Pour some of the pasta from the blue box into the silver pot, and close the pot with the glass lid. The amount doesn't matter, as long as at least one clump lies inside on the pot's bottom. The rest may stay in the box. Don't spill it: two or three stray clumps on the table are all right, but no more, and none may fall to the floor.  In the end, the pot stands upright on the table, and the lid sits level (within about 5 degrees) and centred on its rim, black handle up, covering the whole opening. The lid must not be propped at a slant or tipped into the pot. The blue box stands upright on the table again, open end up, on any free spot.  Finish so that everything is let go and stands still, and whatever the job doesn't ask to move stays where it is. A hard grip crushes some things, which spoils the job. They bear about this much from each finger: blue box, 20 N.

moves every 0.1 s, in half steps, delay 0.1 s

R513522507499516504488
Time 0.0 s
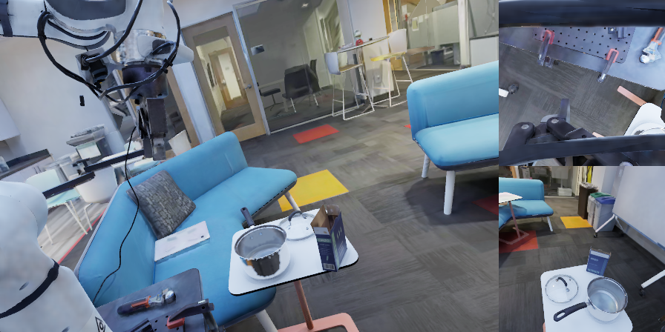C519 R443537377479595479449508586085e357462330

R526544515497532509488
R537564524496546514491
R545574530497552518500
R550578532498556520500
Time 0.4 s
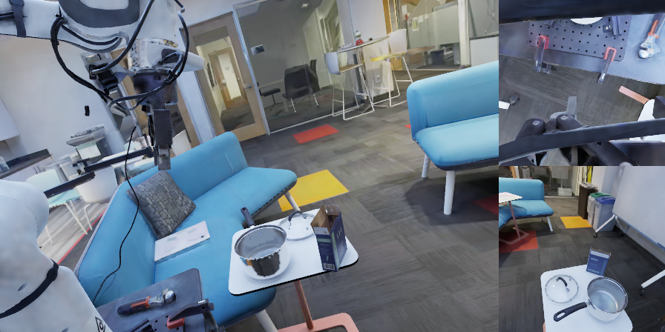C519 R446542378473594481462508592073e361460333

R551576536498556520500
R552570538500556521500
R552564540502556520500
R555562541502556520500
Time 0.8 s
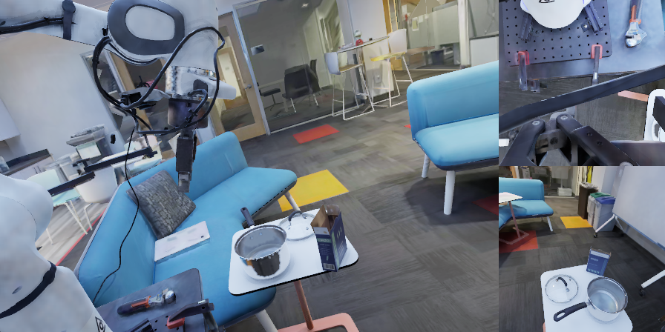C519 R451555381460591489487506599073e375455340

R556562539504558520500
R558562538504558520500
R558564538507556521500
R558564538509556520500
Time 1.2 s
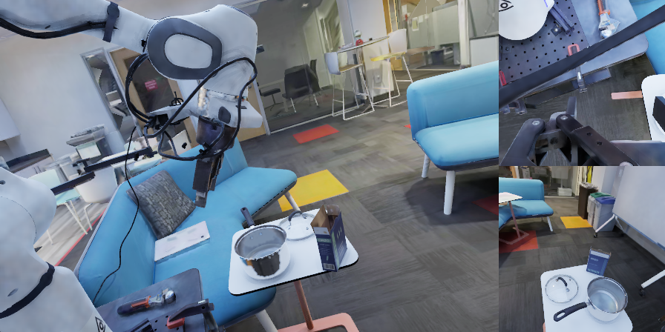C519 R457565386451587503514504599073e390453345

R560564538509556520500
R559566536510556520500
R559566536510556518500
R559566536512556517500
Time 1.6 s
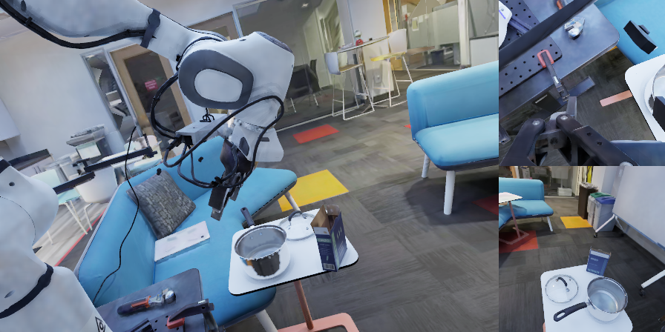C519 R464576390447582522540502592073e404454347

R559566536512556517500
R561566533514554517500
R561566533514554517500
R563568533516554516500
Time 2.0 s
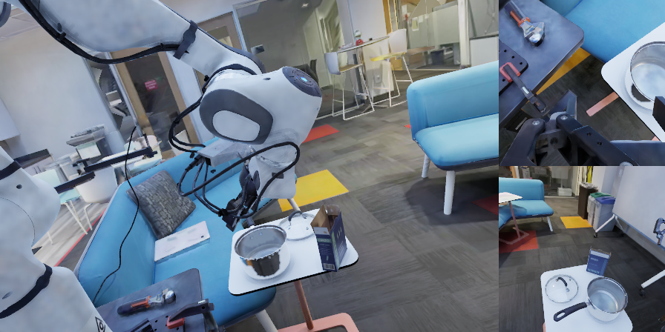C519 R470586395449575542563500577073e416457348

R563568533516554516500
R564570530517554514500
R563572528518552511500
R563572528519552509500
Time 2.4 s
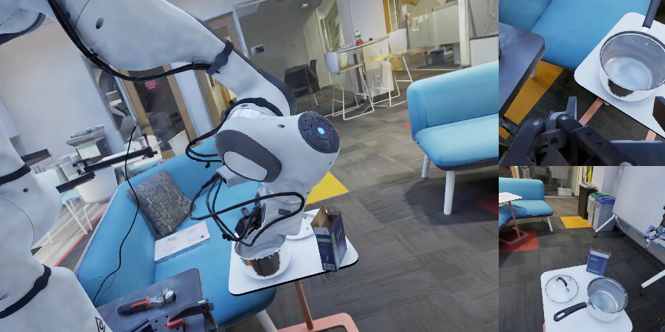C519 R477596399458568560582501557073e427461348

R563572526521552508500
R563572526521552506500
R565574526521550506500
R565574528522550504500
